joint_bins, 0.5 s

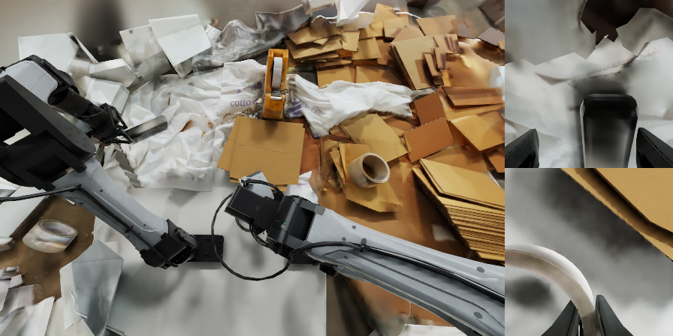R joints 66 66 33 -45 11 35, 113 -20 49, 27 11 -96, 48 -87 3, 11. L joints 39 134 110 -71 8 -80, 350 445 32, 3 -15 -99, 87 49 -5, 63. Camera 54 6 561, 32 1 -95, 2 -100 -1

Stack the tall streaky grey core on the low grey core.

116 177 179 129 125 117 1 134 127 135 94 88 126 165
